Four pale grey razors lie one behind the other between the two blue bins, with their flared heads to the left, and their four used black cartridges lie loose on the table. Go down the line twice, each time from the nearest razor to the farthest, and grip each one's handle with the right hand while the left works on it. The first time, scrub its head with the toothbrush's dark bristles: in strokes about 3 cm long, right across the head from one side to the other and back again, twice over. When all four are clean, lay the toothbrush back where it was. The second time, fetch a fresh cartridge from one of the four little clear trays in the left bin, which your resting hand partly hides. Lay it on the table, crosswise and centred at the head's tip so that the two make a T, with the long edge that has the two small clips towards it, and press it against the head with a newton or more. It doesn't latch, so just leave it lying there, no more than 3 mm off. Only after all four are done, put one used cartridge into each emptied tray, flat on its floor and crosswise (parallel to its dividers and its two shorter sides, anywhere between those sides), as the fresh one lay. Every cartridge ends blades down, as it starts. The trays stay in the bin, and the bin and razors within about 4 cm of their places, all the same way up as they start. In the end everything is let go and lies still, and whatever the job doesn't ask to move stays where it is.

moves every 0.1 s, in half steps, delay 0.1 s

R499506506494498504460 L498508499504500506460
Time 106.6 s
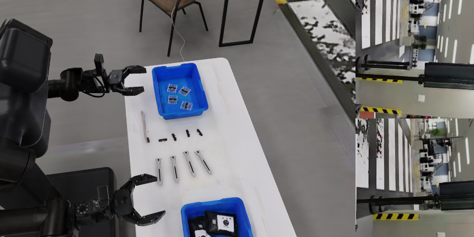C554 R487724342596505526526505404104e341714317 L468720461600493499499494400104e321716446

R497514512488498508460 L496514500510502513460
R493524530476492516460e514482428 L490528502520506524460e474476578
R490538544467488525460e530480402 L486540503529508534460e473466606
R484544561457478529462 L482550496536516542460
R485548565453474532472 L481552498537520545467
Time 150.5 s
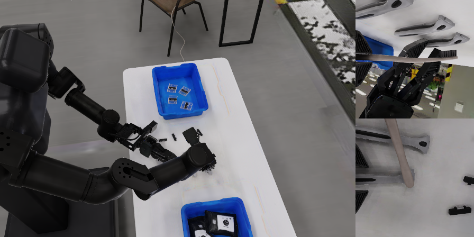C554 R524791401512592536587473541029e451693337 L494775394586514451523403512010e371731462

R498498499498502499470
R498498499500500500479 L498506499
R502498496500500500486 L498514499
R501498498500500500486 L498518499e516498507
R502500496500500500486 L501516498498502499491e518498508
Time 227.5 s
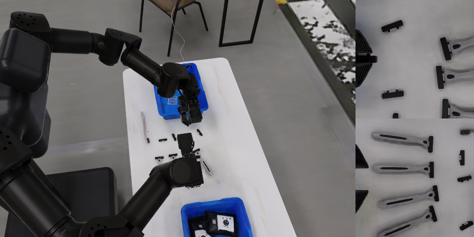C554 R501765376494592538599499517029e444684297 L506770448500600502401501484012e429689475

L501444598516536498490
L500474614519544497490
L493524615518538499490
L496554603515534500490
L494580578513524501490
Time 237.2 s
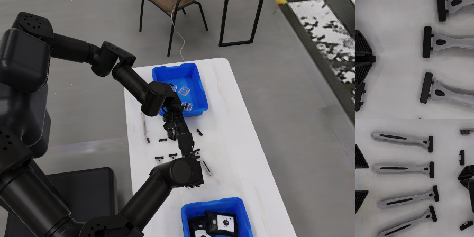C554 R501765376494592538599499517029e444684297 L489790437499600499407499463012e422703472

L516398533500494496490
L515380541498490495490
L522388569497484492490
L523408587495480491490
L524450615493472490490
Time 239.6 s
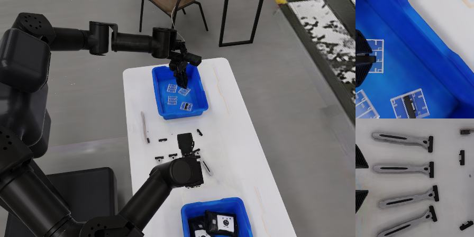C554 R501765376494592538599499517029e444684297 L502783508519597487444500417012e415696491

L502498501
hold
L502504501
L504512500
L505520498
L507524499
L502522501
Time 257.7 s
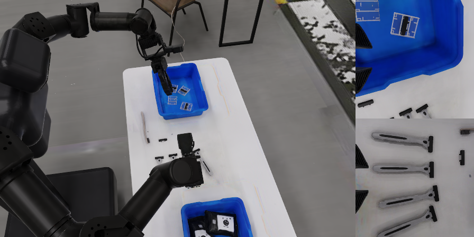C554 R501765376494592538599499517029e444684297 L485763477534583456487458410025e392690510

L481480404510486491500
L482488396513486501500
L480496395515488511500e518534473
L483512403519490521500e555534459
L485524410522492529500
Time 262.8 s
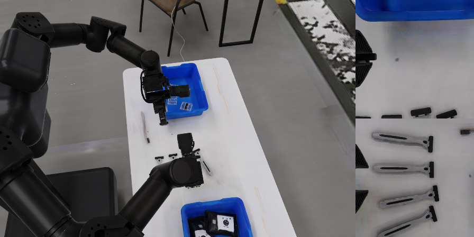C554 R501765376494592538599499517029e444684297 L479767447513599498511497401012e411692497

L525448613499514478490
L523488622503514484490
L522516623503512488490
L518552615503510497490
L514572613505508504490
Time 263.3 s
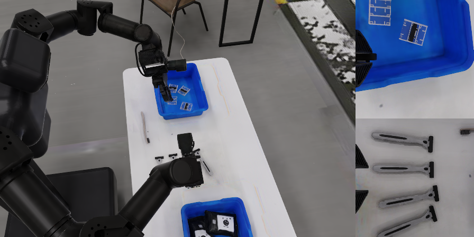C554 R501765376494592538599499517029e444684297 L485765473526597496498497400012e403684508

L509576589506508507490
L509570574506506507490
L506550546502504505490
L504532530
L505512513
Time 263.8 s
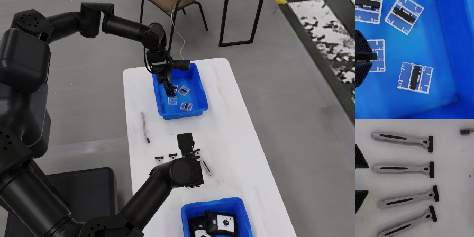C554 R501765376494592538599499517029e444684297 L487782492521598498492500400012e406685505

L503502503
L503498499
L503498499
L503498499
L503498499
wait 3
L503506497499498502490
L504512495499496502490
L504520491500494500490
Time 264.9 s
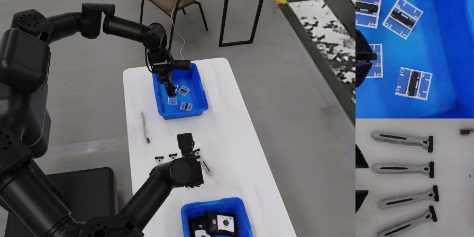C554 R501765376494592538599499517029e444684297 L488783493521598498494500400012e407686504

L502528495502494501490
L498528495
L498522499
L493516501
L489512500
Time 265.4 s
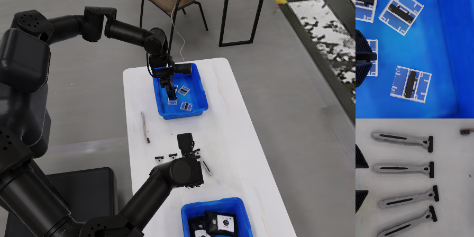C554 R501765376494592538599499517029e444684297 L488788492521598500496500400012e408688502

L491508500
L493506501
L496504500
L496502500
L496502500
L496502500
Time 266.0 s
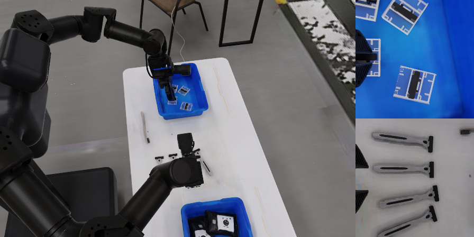C554 R501765376494592538599499517029e444684297 L487789492521598499496500400012e408688503

hold
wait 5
L500500500500500500514
L500500500500500500514
L500500500500500500512
L500500500500500500505
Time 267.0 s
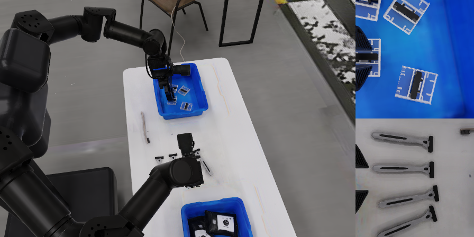C554 R501765376494592538599499517029e444684297 L487789492520598500496500400023e407688503

hold
hold
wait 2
L500492500
L497482501
L491448505499500493500
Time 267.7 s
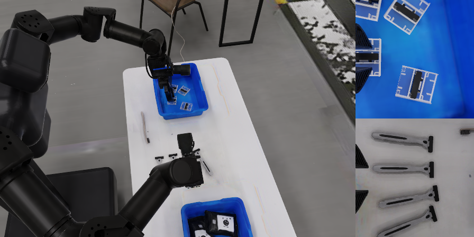C554 R501765376494592538599499517029e444684297 L486788492520598500497500400024e405686505

L488418508499500488500
L479400519501500494500
L472396518
L478428525505502509500
L479466523506500516500
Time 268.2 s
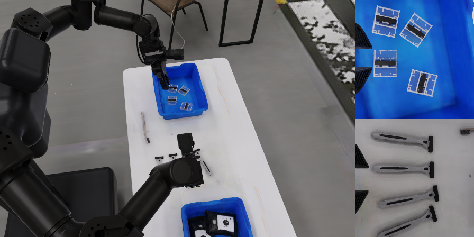C554 R501765376494592538599499517029e444684297 L481768496522597500497501400024e398680512

L485504509504500515500
L494522508502500510500
L497520501
L499506502
hold
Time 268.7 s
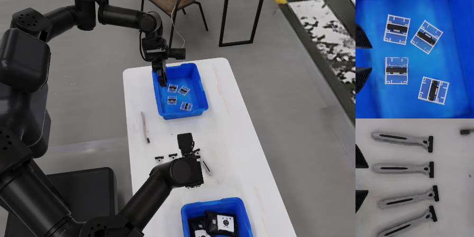C554 R501765376494592538599499517029e444684297 L478769498514599502497503400024e402679510

hold
hold
hold
hold
hold
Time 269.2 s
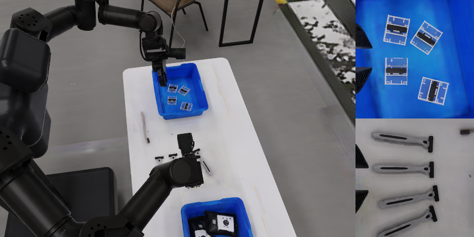C554 R501765376494592538599499517029e444684297 L478769498514599502497503400024e402679510

hold
hold
hold
hold
hold
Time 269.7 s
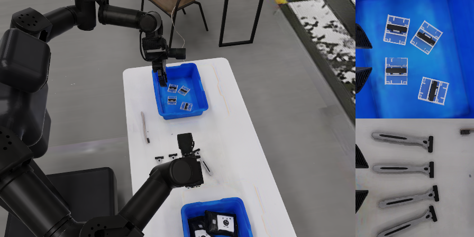C554 R501765376494592538599499517029e444684297 L478769498514599502496503400024e403679510

hold
hold
hold
hold
hold
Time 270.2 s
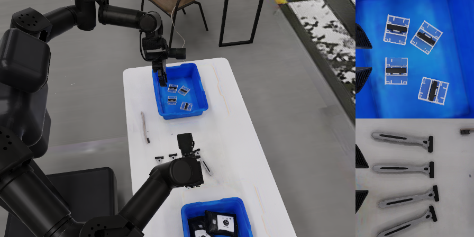C554 R501765376494592538599499517029e444684297 L478769498514599502496503400024e403679510

done
